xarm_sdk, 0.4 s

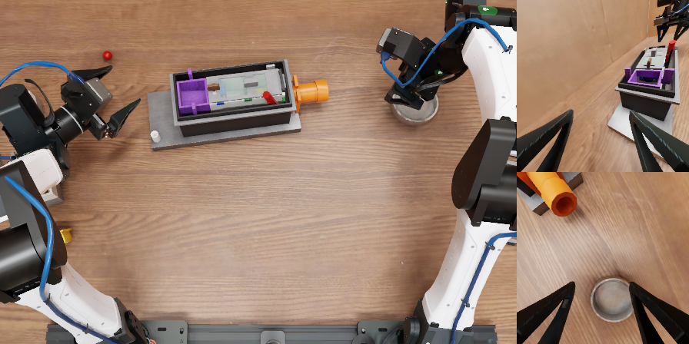R 476 -245 84, 14 32 -94, 89 -46 -2, 73. L 441 279 129, 71 -67 -21, -70 -65 -29, 74. Camera 28 35 895, 31 -1 -95, 0 -100 1
right.set_servo_cartesian([476.4, -244.9, 84.1, -178.7, -20.5, 62.4])
right.set_gripper_position(665)
left.set_servo_cartesian([440.8, 279.4, 128.6, -125.4, -69.1, -99.7])
left.set_gripper_position(679)

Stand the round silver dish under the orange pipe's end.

right.set_servo_cartesian([484.2, -302.7, 84.8, -178.5, -11.9, 48.7])
right.set_gripper_position(668)
left.set_servo_cartesian([440.7, 279.2, 128.5, -125.5, -69.1, -99.6])
left.set_gripper_position(674)
